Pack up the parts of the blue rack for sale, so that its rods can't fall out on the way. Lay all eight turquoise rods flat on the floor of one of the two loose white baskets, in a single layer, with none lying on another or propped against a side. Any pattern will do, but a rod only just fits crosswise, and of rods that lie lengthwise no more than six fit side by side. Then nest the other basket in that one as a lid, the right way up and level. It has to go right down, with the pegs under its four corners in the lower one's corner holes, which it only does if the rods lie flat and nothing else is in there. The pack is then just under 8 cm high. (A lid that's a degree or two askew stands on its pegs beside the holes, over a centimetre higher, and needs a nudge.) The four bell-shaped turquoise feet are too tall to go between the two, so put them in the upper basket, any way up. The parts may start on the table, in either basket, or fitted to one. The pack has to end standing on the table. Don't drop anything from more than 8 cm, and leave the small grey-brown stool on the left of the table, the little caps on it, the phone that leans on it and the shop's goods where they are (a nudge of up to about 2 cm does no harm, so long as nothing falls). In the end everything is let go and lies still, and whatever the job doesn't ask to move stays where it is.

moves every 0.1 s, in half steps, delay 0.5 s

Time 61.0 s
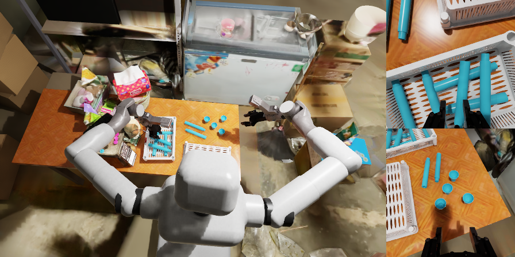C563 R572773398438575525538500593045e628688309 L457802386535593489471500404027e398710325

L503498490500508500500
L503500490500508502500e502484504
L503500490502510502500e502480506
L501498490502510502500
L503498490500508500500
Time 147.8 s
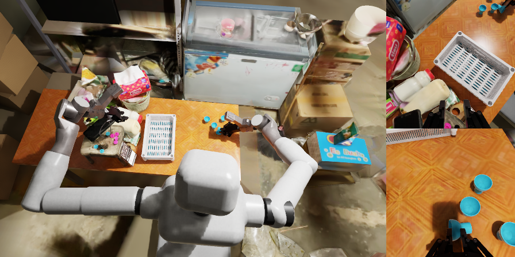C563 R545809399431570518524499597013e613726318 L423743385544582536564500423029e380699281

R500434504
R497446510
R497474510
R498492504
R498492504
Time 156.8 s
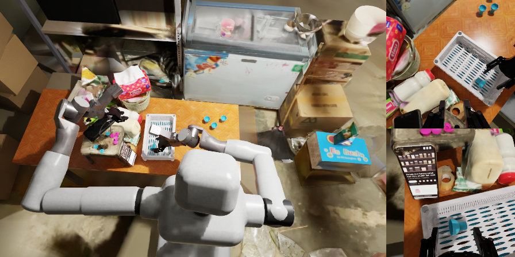C563 R454789367431571517524500597058e576736330 L423743385544582536564500423029e380699281

R743544635492576503500e605552409
R783552616494576496500e605540399
R785550582499568492500e595524400
R747536549501554488500e576512415
R661522521501534490500e546504445
R562508504500514496500e518500477
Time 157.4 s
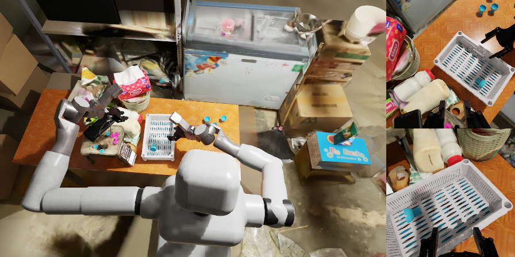C563 R481791390437567540557505582058e589743320 L423743385544582536564500423029e380699281

R510502497
hold
hold
hold
hold
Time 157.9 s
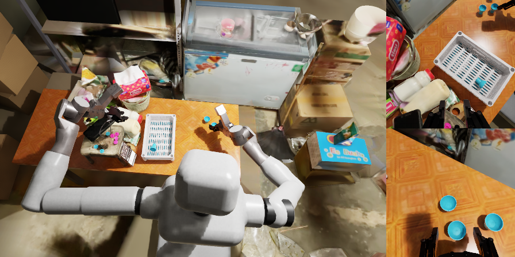C563 R538800406468571563589500546058e608748302 L423743385544582536564500423029e380699281

R500508504
R497518508
R493536514
R489544519
R493530512
R496516506
R495510508
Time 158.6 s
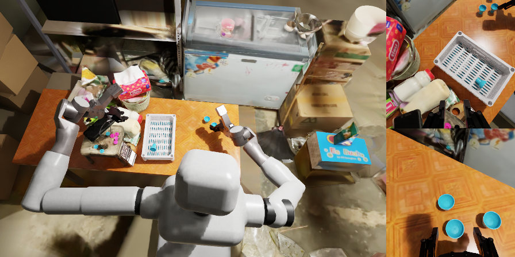C563 R538801406467571563589500546058e608748301 L423743385544582536564500423029e380699281

R496508506500498500464
R498502504500498500464
R500498504500500500477
R500498502500500500488
R500498502500500500488
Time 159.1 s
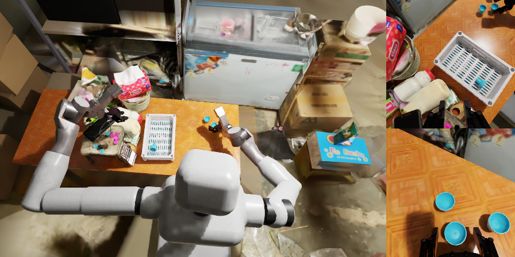C563 R537808409468571563589500546058e605750303 L423743385544582536564500423029e380699281

R500500502500500500488
R500490502
R498480502
R498454502
R502436502
R502452504
R502480504
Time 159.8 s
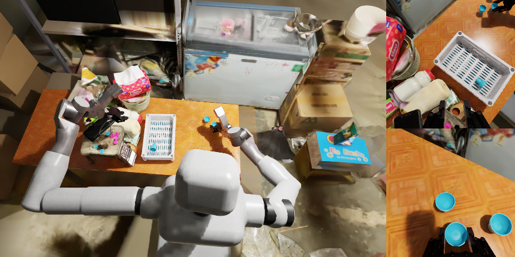C563 R536809409467571562588500547035e605749304 L423743385544582536564500423029e380699281

hold
hold
R478498500500496502490e493498508
R416490504499482510490e475492536
R335472507499462516490e447478572
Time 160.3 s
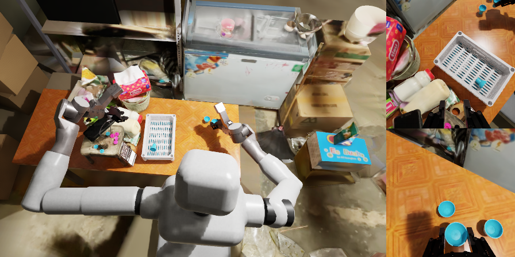C563 R536799409467571562588500547035e605748305 L423743385544582536564500423029e380699281

R283452501499448516490e423460601
R266432492501438510490e404436614
R283424481506434500490e396414611
R321424478511440493490e397398595
R369434479513448487490e409398572
R415450488513460483490e425412547
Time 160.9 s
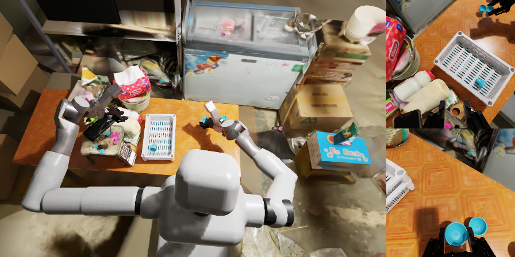C563 R513797409450569553578508562035e599744313 L423743385544582536564500423029e380699281

R456468499509478487490e452442527
R484484503504492494490e479474511
R498496504
hold
hold
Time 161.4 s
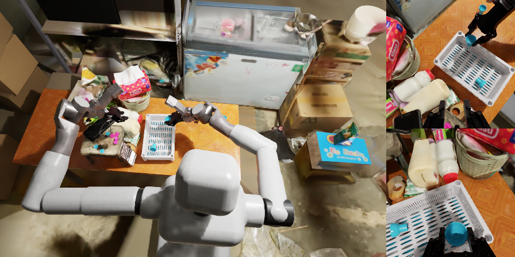C563 R467781402431569523536504593035e576725336 L423743385544582536564500423029e380699281

hold
hold
hold
hold
hold
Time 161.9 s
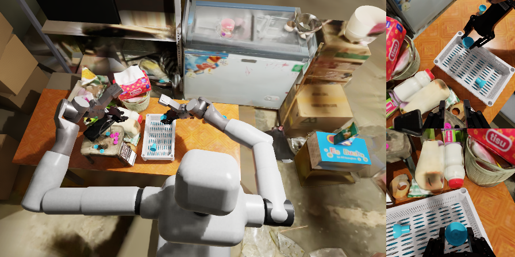C563 R464778402433571521530500596035e571719338 L423743385544582536564500423029e380699281

R500514500
R502526500
R504554500
R504572500
R504568496
R502568496
R500572498
R502564496
R502542496
R500524498
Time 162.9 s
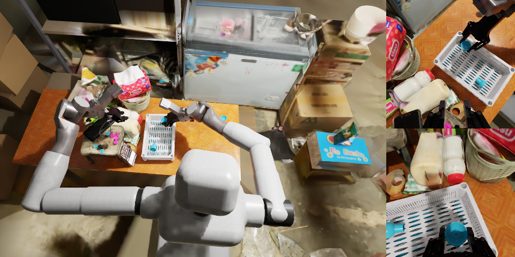C563 R464788403432571521529500596035e568722337 L423743385544582536564500423029e380699281

R500514498500500500514
R500508496500500500513
R500504498500500498509
hold
hold
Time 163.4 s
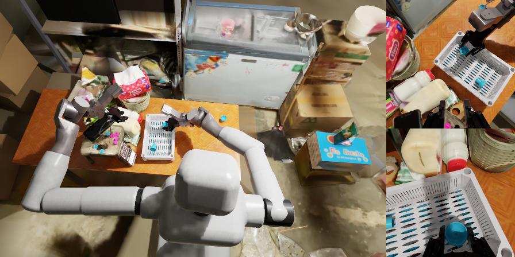C563 R464800403432571521529500596035e564727335 L423743385544582536564500423029e380699281

hold
hold
R504488498
R504472498
R508436501500500502512
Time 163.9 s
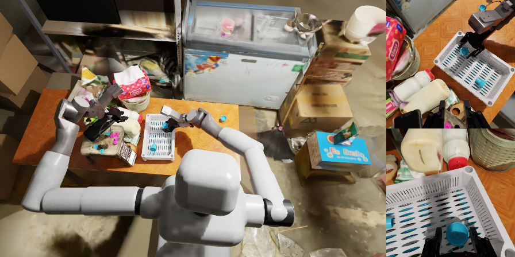C563 R464801402433571521529500596046e563728335 L423743385544582536564500423029e380699281

R514408499500500502512
R510434503502500502507
R502474504
hold
hold
R525506512498502500500e514502499
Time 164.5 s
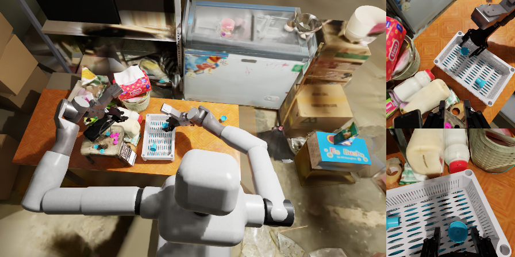C563 R465794401433572520529501596054e567726336 L423743385544582536564500423029e380699281

R593522541498508502500e553504494
R679540573500516502500e597504485
R745554579500522500500e624502473
R760552560500520498500e625498463
R730540536500516496500e605496459
R655524517500512496500e566496469
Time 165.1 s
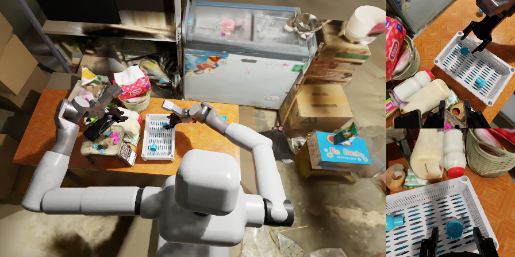C563 R469789403432571521530501596058e574723336 L423743385544582536564500423029e380699281

R564510502e527498486
R508502497
R494500496
hold
hold
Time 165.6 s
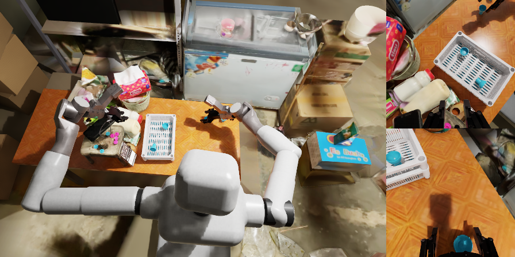C563 R527799418437571532544499590058e599723330 L423743385544582536564500423029e380699281

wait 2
R494510500
R492520501
R488538505
R485550509
R490536503
R496522502
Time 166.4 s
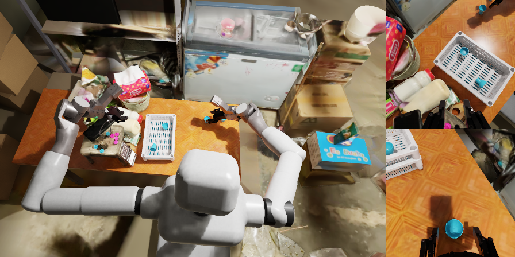C563 R528799418437571532544499590058e601723328 L423743385544582536564500423029e380699281

R498514506
R498510502500500500465
R500504500498500500465
R504502502500500500477
R504502502500500500488
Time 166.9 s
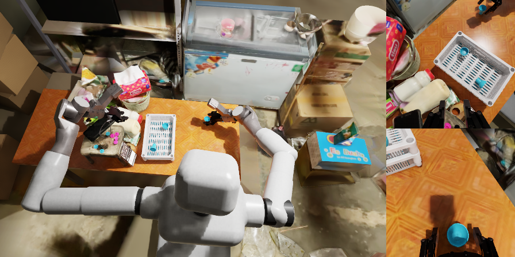C563 R525807419437571531544500590058e595726330 L423743385544582536564500423029e380699281

R502502502500500500488
R502502502500500500488
R502492500
R502482500
R502456502
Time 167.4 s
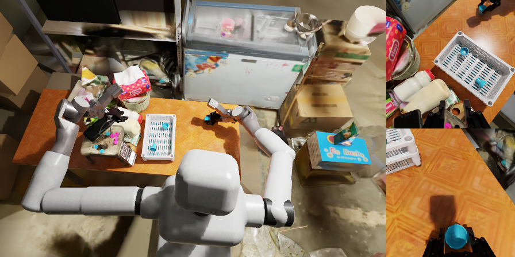C563 R525809419436570531544500590035e594727330 L423743385544582536564500423029e380699281

R502434506
R501450508
R502478506
R502496502
R500496502
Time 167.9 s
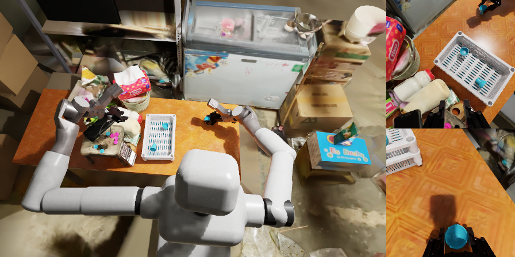C563 R525807418436571530544501590035e595726330 L423743385544582536564500423029e380699281

R500496502
R500496502
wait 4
R482494499e498500502
R436482496500504502490e485500507
R373462485502504506490e467500514
R320446459501500508490e450502521
R300438434500498506490e442500522
R304434410e436500520
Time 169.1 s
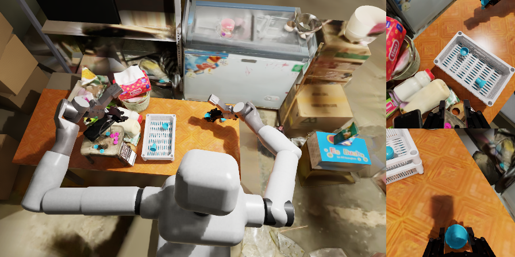C563 R525800419436571531544500590035e597723330 L423743385544582536564500423029e380699281

R321434393498492500490e439500518
R353442390500490498490e443498514
R392452406502490496490e455498509
R436470437500492496490e472498506
R472486474e488498503
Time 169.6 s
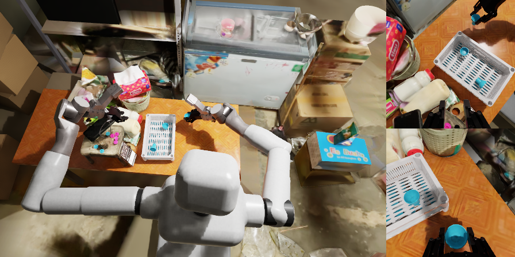C563 R490789411436569534549502587035e589723334 L423743385544582536564500423029e380699281

R494496496
hold
hold
hold
hold
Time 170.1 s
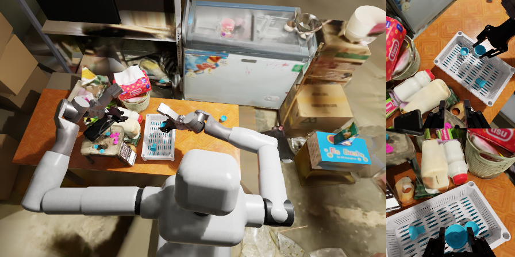C563 R463778391436571531544501590035e578723336 L423743385544582536564500423029e380699281

R498514498
R498526498
R500552498
R500570496
R502566494
R500564496
R498570498
R500562496
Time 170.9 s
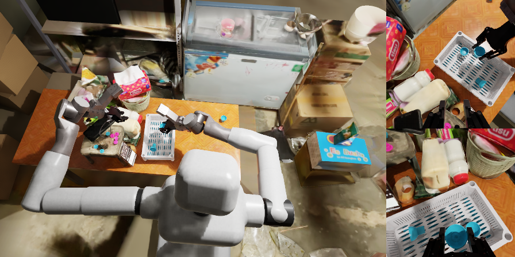C563 R462782391436570531544500590035e577724336 L423743385544582536564500423029e380699281

R500540494
R496522498
R496514498500500500514
R498506498500500500513
R498502498500500500509
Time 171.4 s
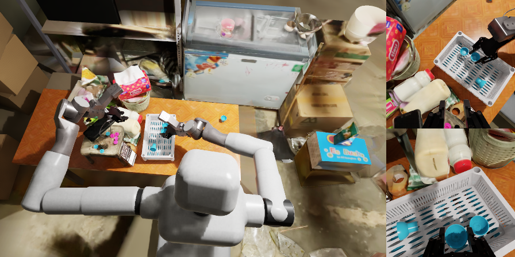C563 R463797391436571531544500590035e574729334 L423743385544582536564500423029e380699281

hold
hold
hold
hold
R502486498
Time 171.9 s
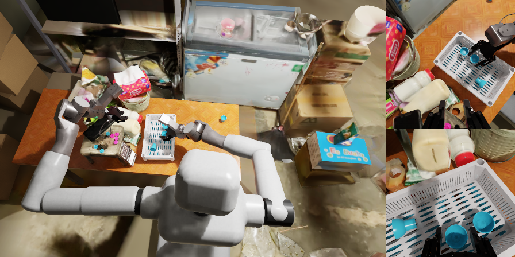C563 R463801390436571531544501590046e573731333 L423743385544582536564500423029e380699281

R504472498
R510436499500500502512
R514410499500500500512
R510434505502500500507
R502472506
R504500502
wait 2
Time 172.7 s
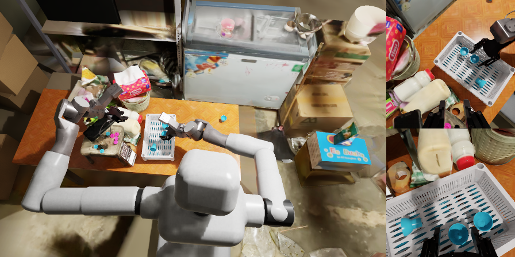C563 R464791389437572530544501590057e576729334 L423743385544582536564500423029e380699281

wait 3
R532506524500504498500e516502495
R619520576497516492500e551508486
R733538632491534483500e592514470
R676530596493528489500e566510477
R717532585489534487500e574506467
R788538572481538483500e592506452
R734530564489534485500e571502463
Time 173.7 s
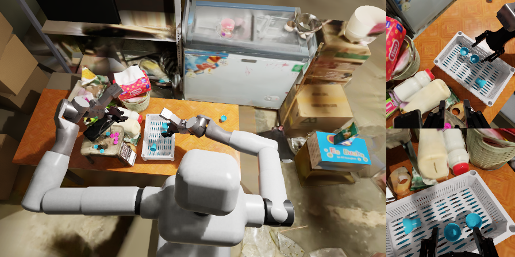C563 R473789394439573531546500589058e583727333 L423743385544582536564500423029e380699281

R689520527491528489500e555500466
R636512503490518493500e540500473
R605508511494518494500e529498480
R520504499
R492500497
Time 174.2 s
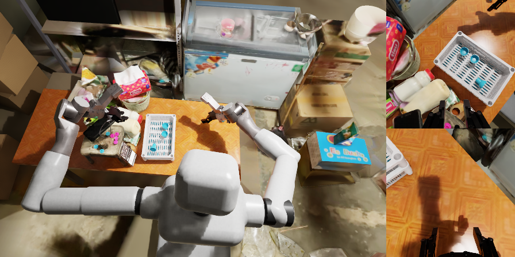C563 R536798418463584539571499570058e601728326 L423743385544582536564500423029e380699281

R494500498
R494500500
R494500500
R496500500
hold
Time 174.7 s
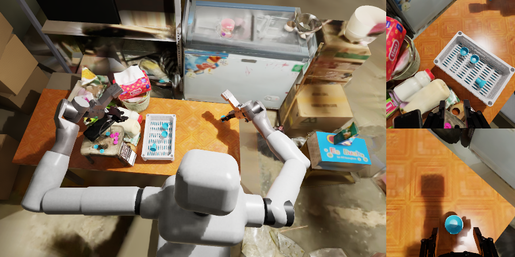C563 R553799419469587538577500564058e608728322 L423743385544582536564500423029e380699281

hold
R498510504
R495518508
R495538510
R493552510
R496538504
R498522500
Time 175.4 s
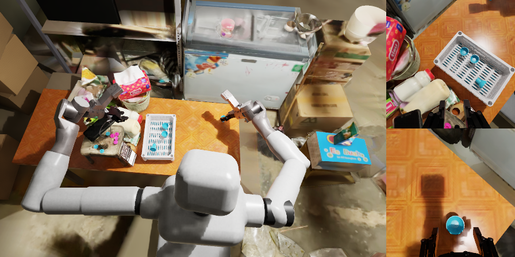C563 R553799419468587538577500564058e607728322 L423743385544582536564500423029e380699281

R500514504
R500512502500500500465
R500506500500498500465
R502502500500498500477
R502502500500500500489
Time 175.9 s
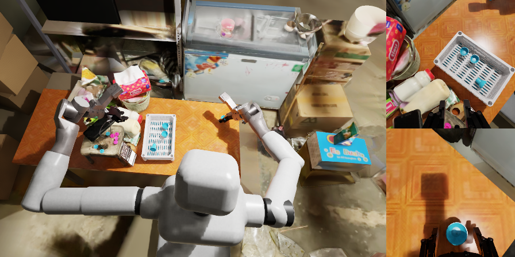C563 R551807421468587538577500564058e603730324 L423743385544582536564500423029e380699281

R502502500500500498489
R502502500500500498489
R502492500
R502482500
R500456500
